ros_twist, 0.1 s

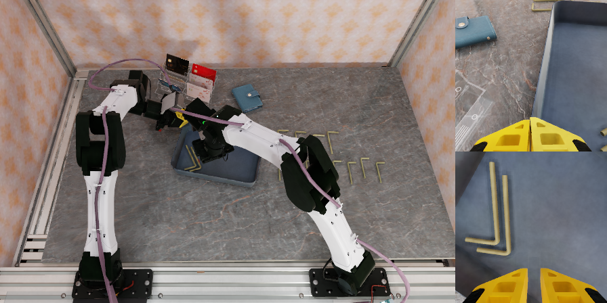R 352 60 59, 19 17 -97, 41 -91 -8, 10. L 487 136 55, 0 -89 -46, -100 1 -2, 0. Camera -149 9 952, 50 0 -87, -1 -100 0

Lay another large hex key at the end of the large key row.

right_twist: {linear: {x: -0.021, y: 0.052, z: -0.057}, angular: {x: -0.04, y: 0.02, z: 0.09}}
right_gripper: {position: 0.009}
left_twist: {linear: {x: 0.000, y: 0.000, z: -0.042}, angular: {x: -0.01, y: -0.03, z: 0.02}}
left_gripper: {position: 0.000}
